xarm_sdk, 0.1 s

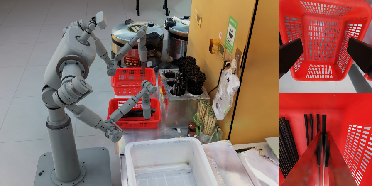R 427 -39 49, 8 8 -99, -13 -99 -9, 5. L 456 412 197, 0 -1 -100, 0 -100 1, 88. Camera 168 -1551 1320, 11 82 -56, 99 -13 0
right.set_servo_cartesian([427.2, -38.8, 48.6, -175.1, -3.9, -7.6])
right.set_gripper_position(52)
left.set_servo_cartesian([455.9, 412.4, 197.5, 179.6, 0.3, 0.2])
left.set_gripper_position(847)

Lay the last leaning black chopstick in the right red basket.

right.set_servo_cartesian([427.7, -38.8, 42.8, -175.6, -3.5, -7.7])
right.set_gripper_position(8)
left.set_servo_cartesian([455.9, 412.4, 197.4, 179.6, 0.2, 0.2])
left.set_gripper_position(846)
